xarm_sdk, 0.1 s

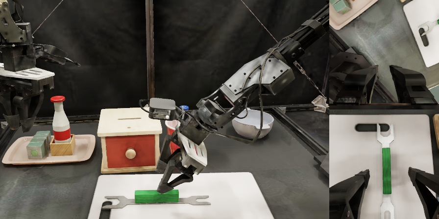R -18 14 63, 5 62 -78, 100 -6 2, 62. L 17 277 178, -1 1 -100, -56 -83 0, 20. Camera -585 74 441, 92 -11 -37, -12 -99 0
right.set_servo_cartesian([-17.8, 13.6, 63.2, 178.7, -38.5, 87.3])
right.set_gripper_position(845)
left.set_servo_cartesian([16.6, 277.1, 177.7, 180.0, 0.5, -34.0])
left.set_gripper_position(273)

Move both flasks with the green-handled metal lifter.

right.set_servo_cartesian([-19.9, 16.3, 110.6, 180.6, -39.5, 84.9])
left.set_servo_cartesian([16.5, 277.0, 177.5, 180.0, 0.5, -34.0])
left.set_gripper_position(276)
